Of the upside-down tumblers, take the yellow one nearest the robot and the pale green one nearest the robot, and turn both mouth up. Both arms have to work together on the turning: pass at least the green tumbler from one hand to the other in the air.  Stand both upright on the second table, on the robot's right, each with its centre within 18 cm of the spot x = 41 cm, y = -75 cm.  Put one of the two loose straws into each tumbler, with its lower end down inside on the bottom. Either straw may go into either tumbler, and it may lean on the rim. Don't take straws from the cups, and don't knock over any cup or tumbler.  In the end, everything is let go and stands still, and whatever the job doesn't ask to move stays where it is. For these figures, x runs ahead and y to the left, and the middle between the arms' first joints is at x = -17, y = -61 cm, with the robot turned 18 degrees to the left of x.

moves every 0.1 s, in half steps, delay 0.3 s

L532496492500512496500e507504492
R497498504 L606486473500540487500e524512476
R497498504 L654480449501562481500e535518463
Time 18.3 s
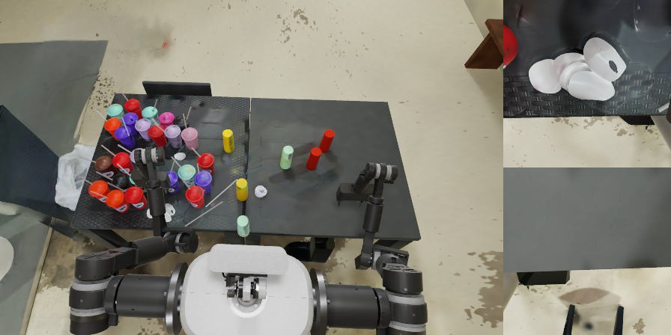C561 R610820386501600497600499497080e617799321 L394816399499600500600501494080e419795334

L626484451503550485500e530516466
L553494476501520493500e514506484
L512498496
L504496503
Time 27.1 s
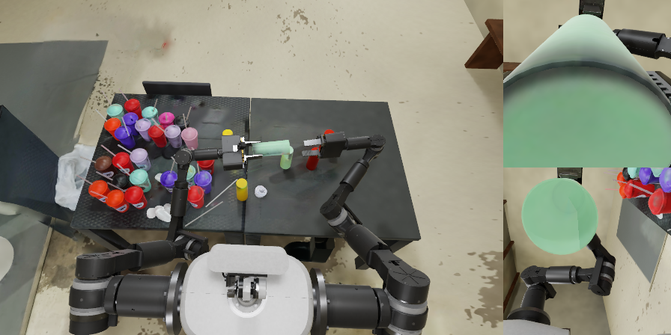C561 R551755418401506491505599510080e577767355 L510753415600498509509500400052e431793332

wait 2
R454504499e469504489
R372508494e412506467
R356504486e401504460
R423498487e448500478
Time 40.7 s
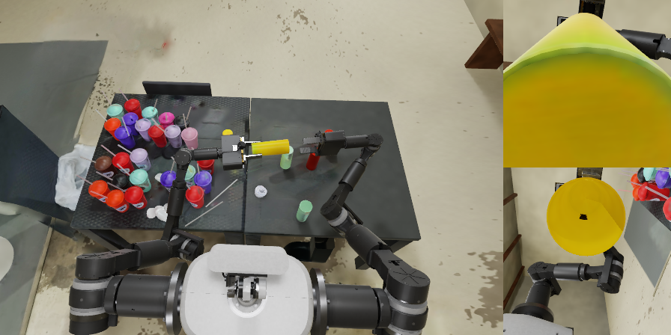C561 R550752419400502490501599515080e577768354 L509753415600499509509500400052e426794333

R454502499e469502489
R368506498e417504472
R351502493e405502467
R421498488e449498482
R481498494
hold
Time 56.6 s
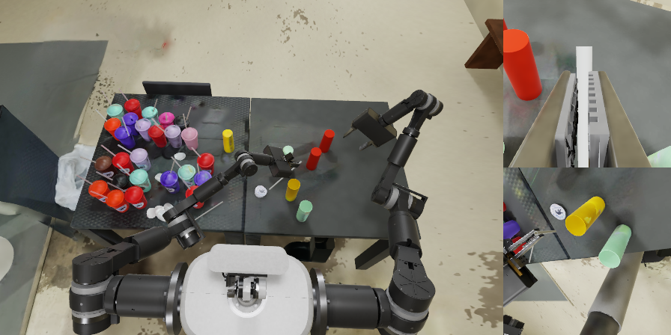C561 R602756426452588500580544458080e619747363 L553790419585548519526491404005e428779351

L519434404512508459500e468540470
L508440412508508464500e473534471
L500452428505506470500e477528474
L497466447502502478500e482520480
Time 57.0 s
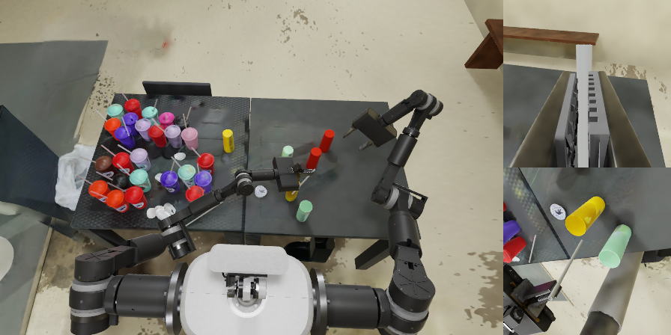C561 R602756426452588500580544458080e619747363 L563771397599509514514499401005e421788344

L496482468502500487500e489512488
L497496486e495506496
hold
hold
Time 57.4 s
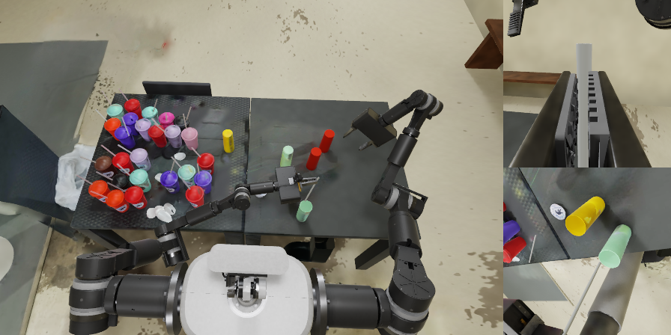C561 R602756426452588500580544458080e619747363 L563763386599492512512500401005e417793340

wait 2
L503522505499496498500e502508487
L507580517498484496500e509534450
L507650517496470497500e520558406
L503690501496464500500e522564380
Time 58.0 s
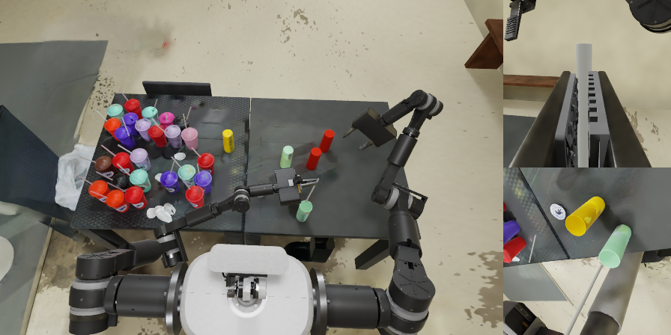C561 R602756426452588500580544458080e619747363 L563763385599491513513500401005e417795338

L498686479496468505500e521552382
L495628473496480505500e515532417
L499552485496492502500e506512465
L502512492
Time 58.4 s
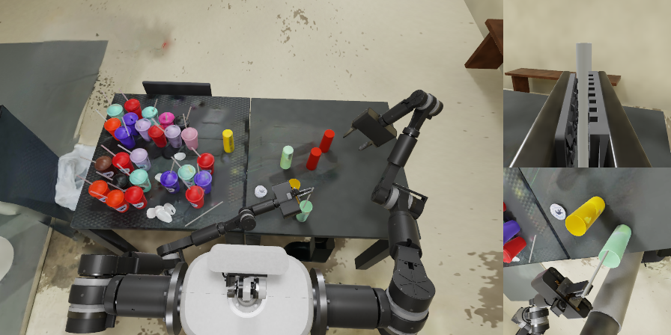C561 R602756426452588500580544458080e619747363 L563794387594490534534502406005e420804322

hold
hold
hold
L500500500500500500530
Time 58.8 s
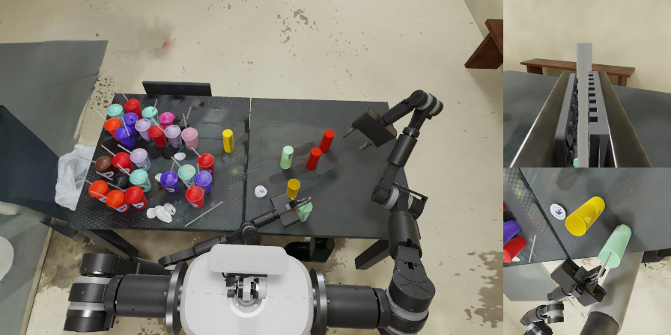C561 R602756426452588500580544458080e619747363 L563805384591492540540501408005e421808313

L500498500500500500530
L500498500500500500514
hold
hold
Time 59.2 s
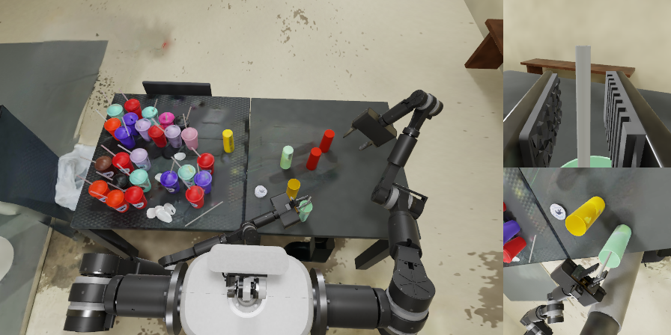C561 R602756426452588500580544458080e619747363 L563805385591492540540501408027e421808313

hold
hold
L501502502496504502500e493496517
L502508504493516508500e478484552
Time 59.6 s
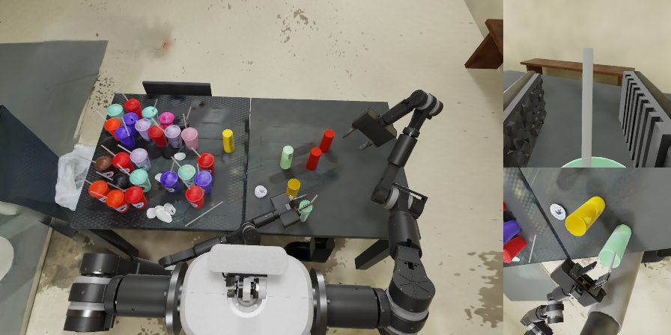C561 R602756426452588500580544458080e619747363 L563805384591492540540500408035e421807313

L495508507489530517500e458466595
L478516514486536530500e442446629
L454520524484538538500e433424642
L431516532485536544500e431404643
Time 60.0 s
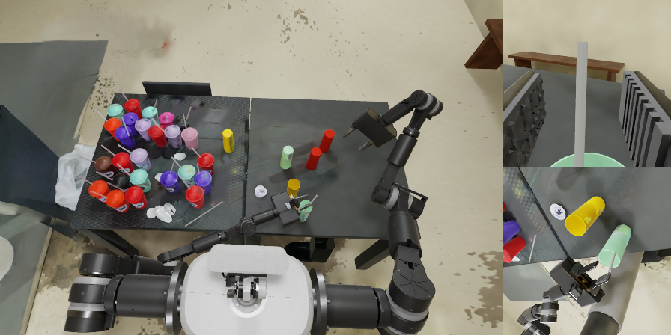C561 R602756426452588500580544458080e619747363 L563807384596500528528495404035e417803323

L410506544484526547500e432392632
L402498546485518544500e438394608
L412494543490512537500e452410580
L444490530496506522500e471440547
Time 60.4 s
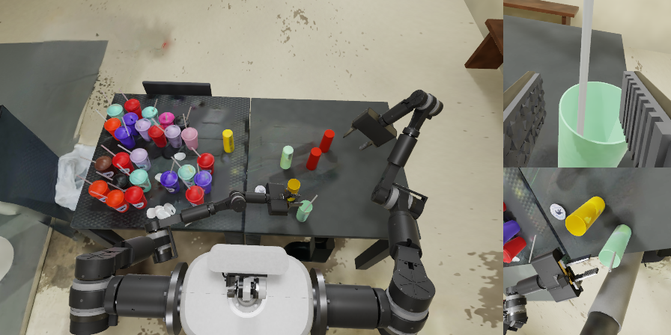C561 R602756426452588500580544458080e619747363 L553811387596529502507486401035e406790346

L477492517499502507500e487476518
L496498505
hold
hold
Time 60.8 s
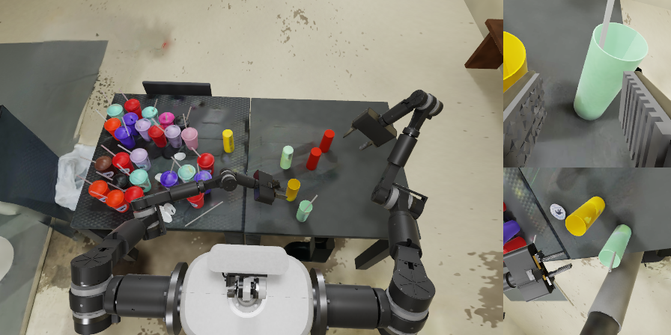C561 R602756426452588500580544458080e619747363 L538810393587549492502479402035e397774361

hold
L497508504500500504500e503498501
L493530508499500514500e514494504
L483558516495500525500e527486508
L472576524493500538500e542478514
L455588531490498549500e556470516
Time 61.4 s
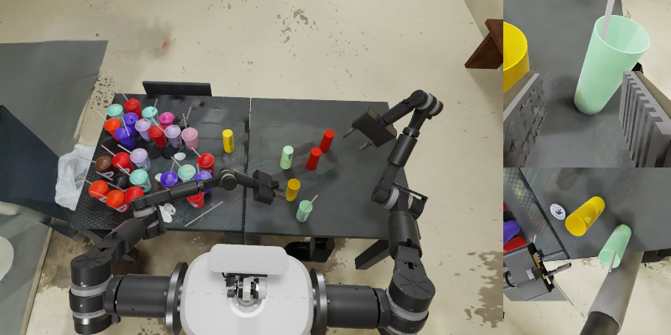C561 R602756426452588500580544458080e619747363 L537812393585552491503479402035e398773362

L438588533489496556500e563464516
L420580536488492563500e571458514
L402562537488488567500e575454512
L388540533489486569500e577450509
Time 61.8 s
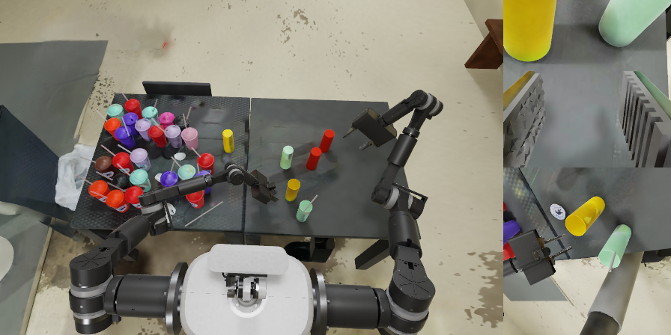C561 R602756426452588500580544458080e619747363 L527831398564576487512474404035e407768364

L380514526490482571500e576448507
L381490518491480568500e572448503
L388470512493480563500e565450499
L402456507495482555500e555456498
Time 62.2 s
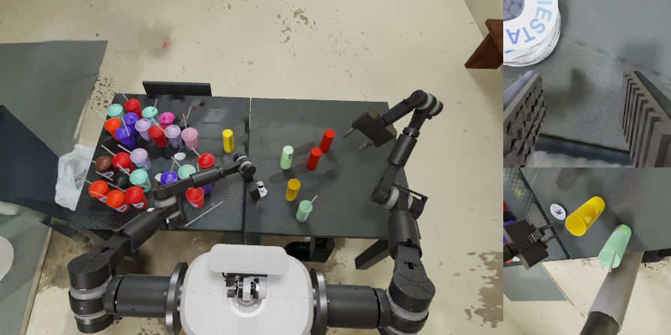C561 R602756426452588500580544458080e619747363 L502844405518597483535477409035e421759367

L424452502497484545500e544464497
L444458498499488532500e532472496
L473472496500494518500e513484500
L489488501499498507500e508494498
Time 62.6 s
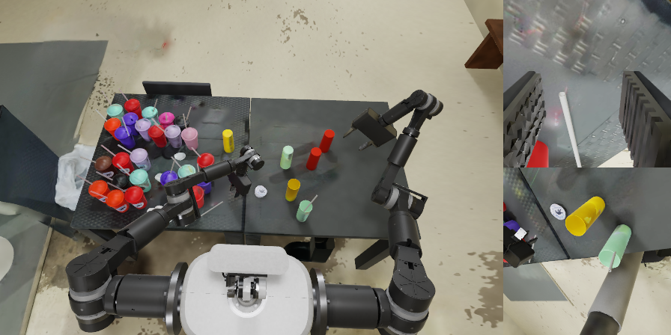C561 R602756426452588500580544458080e619747363 L475837407472593476557496418035e435749367

hold
hold
hold
hold
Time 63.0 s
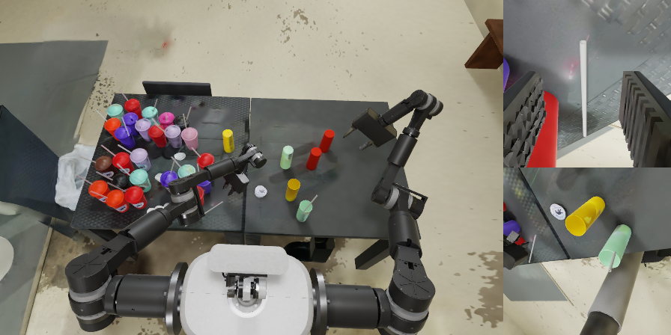C561 R602756426452588500580544458080e619747363 L472833407465590475559500420035e438747366

L476540488499500503500e482530496
L431614460493500508500e456582485
L420630448491500509500e454590477
L458570464493500504500e473550487
L488516490
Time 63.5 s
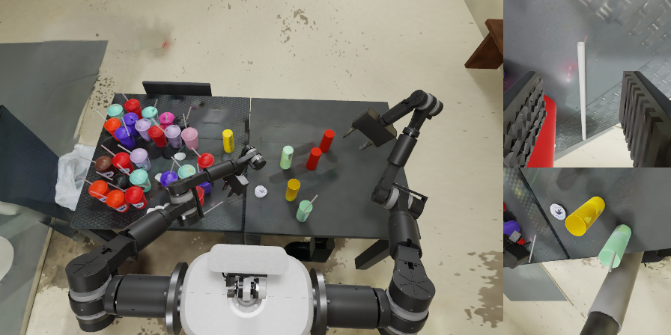C561 R602756426452588500580544458080e619747363 L466843404463589474559501419035e436751365

hold
hold
hold
L500502500500500500487
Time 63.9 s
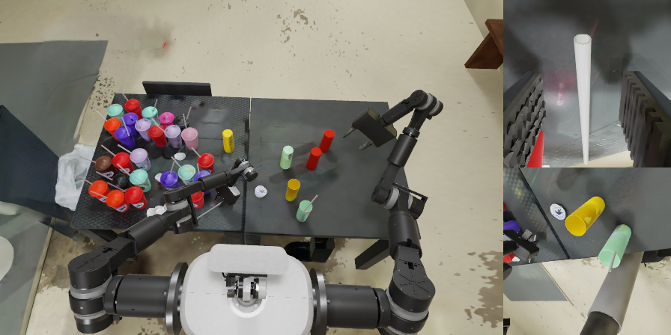C561 R602756426452588500580544458080e619747363 L460852399461587471559499419035e431760363

L500504500500500500487
L500504500
L500506500e506520486
L502506499e508524482
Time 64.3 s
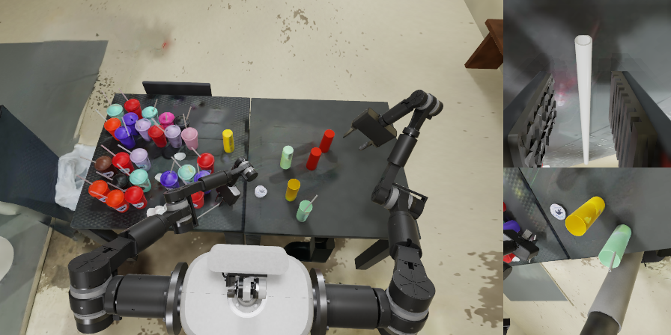C561 R602756426452588500580544458080e619747363 L460852399461587471559499419022e432761363

L508508489
L503506496
L500506500
L500504500e508512489
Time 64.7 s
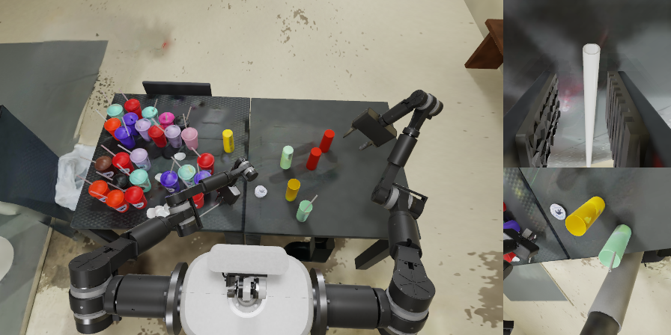C561 R602756426452588500580544458080e619747363 L460853400461588471559500419022e433763361

Le505514488
L507504492
L503500496
hold
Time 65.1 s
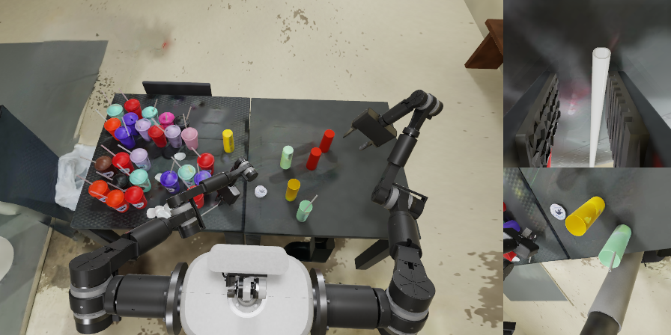C561 R602756426452588500580544458080e619747363 L460854400461588472559500419022e434764360

hold
hold
hold
L500502500500500500495
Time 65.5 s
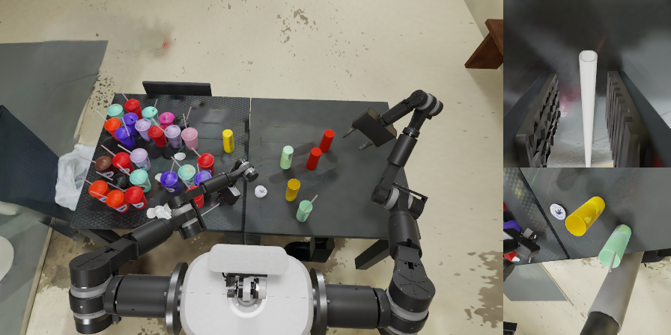C561 R602756426452588500580544458080e619747363 L460854400461588471559500419021e434764359

L500504500500500500495
L500502500500500500495
L500500500500500500495
L500502500500500500495
L500502500500500500495
L500500500500500500495
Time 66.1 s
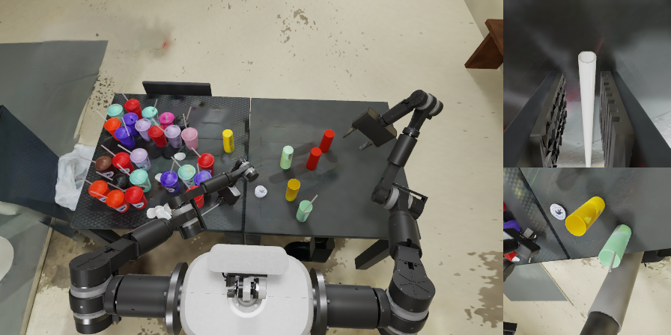C561 R602756426452588500580544458080e619747363 L461854400461588472559500419015e435764359

L500500500500500500495
L500500500500500500495
L500500500500500500495
L500498500500500500495
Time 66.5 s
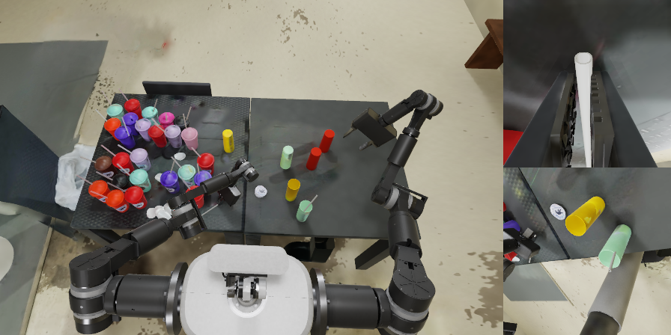C561 R602756426452588500580544458080e619747363 L461854400461588472558500419006e435764359

L502500499500500500495
L531472515502504490508e500486509
L609396555504518461500e503448528
L683304588511536435500e507404546
L712238584517548425500e509378547
L621332549513528457500e505424527
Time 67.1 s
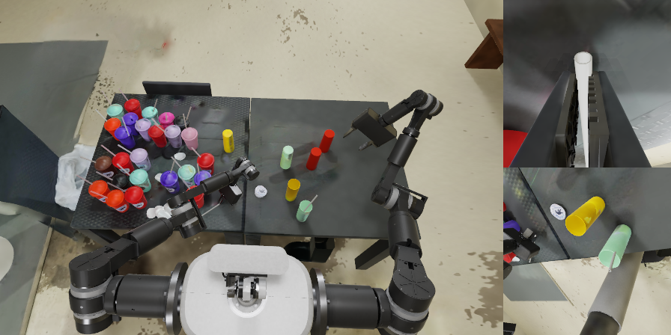C561 R602756426452588500580544458080e619747363 L467849402467590473555495417005e435761361

L593350525514526467500e503438519
L591356508512530467500e501442515
L545420508508514485500e502466508
L505484504
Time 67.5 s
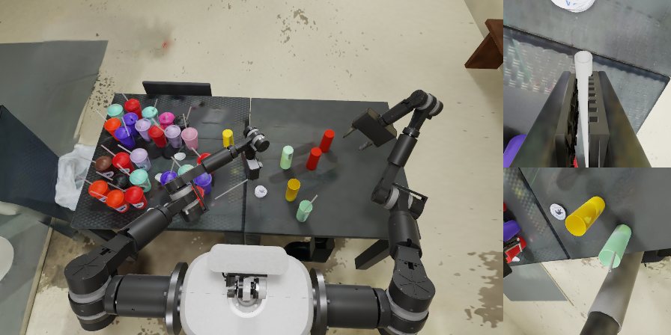C561 R602756426452588500580544458080e619747363 L503805415505599485522484404005e436742368

hold
hold
hold
L527496495500504487500e497510499
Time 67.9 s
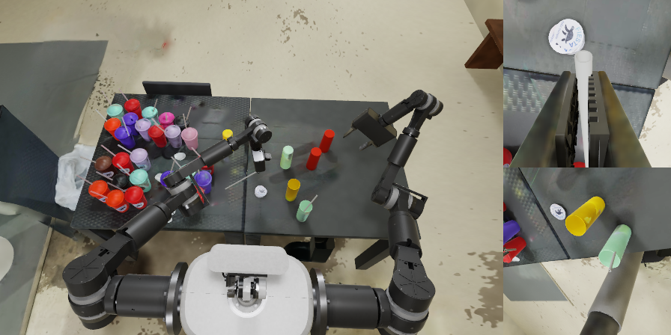C561 R602756426452588500580544458080e619747363 L509795416511599488515486402005e437737369

L590480482500516457500e494532494
L647446469502526427500e494554485
L664402471505526407500e493570479
L637368486510518404500e491572475
L591368501513506418500e491564475
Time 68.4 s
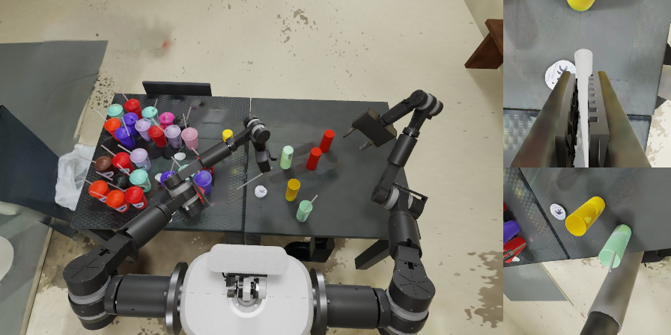C561 R602756426452588500580544458080e619747363 L523790414533594487503485401005e436742368

L543412509509500450500e493542483
L509470504502500483500e499516494
hold
hold
